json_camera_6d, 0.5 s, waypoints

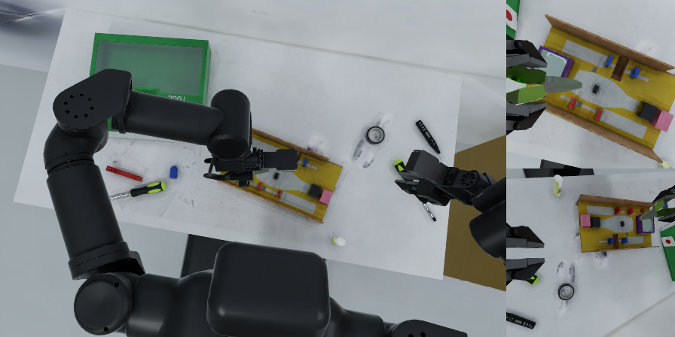R 356 26 989, -38 -7 92, 43 -90 11, 14. L -21 2 1076, 6 12 99, 2 99 -12, 50. Camera 1191, 0 -14 -99
{"right": {"position": [0.356, 0.026, 0.989], "rotation": [-0.822, -0.435, -0.367, 0.427, -0.898, 0.108], "gripper": 0.014}, "left": {"position": [-0.021, 0.002, 1.076], "rotation": [0.998, -0.023, -0.056, 0.016, 0.992, -0.123], "gripper": 0.050}}

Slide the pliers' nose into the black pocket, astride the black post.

{"right": {"position": [0.356, 0.026, 0.989], "rotation": [-0.822, -0.435, -0.367, 0.427, -0.898, 0.109], "gripper": 0.015}, "left": {"position": [0.079, 0.018, 1.101], "rotation": [0.932, 0.331, -0.146, -0.348, 0.929, -0.121], "gripper": 0.007}}
